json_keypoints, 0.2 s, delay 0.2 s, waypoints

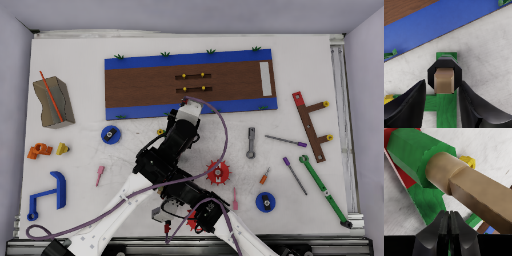R 278 59 45, 22 61 -76, 41 65 64, 2. L 417 10 90, 66 -25 -71, -35 -94 0, 29. Camera 310 -6 841, 13 -1 -99, 0 -100 1
{"right": {"points": [251.6, -13.7, 136.2, 273.4, 52.2, 37.6, 282.7, 66.7, 51.9]}, "left": {"points": [337.8, 39.4, 175.1, 408.9, -13.0, 90.2, 425.8, 32.9, 90.1]}}

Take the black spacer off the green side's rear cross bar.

{"right": {"points": [259.6, -15.3, 130.5, 281.4, 50.3, 31.8, 290.6, 64.6, 45.8]}, "left": {"points": [344.2, 35.2, 175.5, 414.6, -17.5, 90.1, 432.2, 29.4, 90.3]}}
